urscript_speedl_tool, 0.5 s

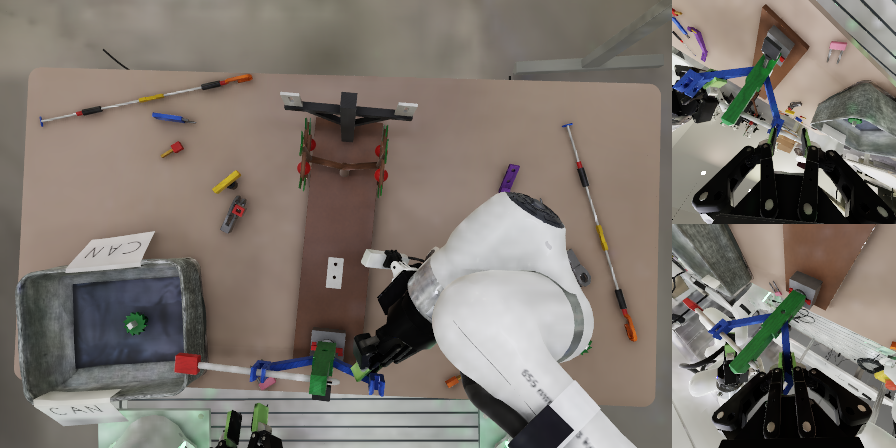R 28 673 -199, -51 55 -66, 77 64 -6, 14. L -137 633 -253, -2 67 74, -85 38 -37, 44. Camera 852, -2 100 2, 100 2 0

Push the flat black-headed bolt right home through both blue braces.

speedl(in_tool([0.000, 0.000, 0.000, 0.00, 0.00, 0.00]), a=5) # right
rq_move(254) # right
speedl(in_tool([0.068, -0.004, 0.002, 0.23, -0.44, 0.49]), a=5) # left
rq_move(125) # left
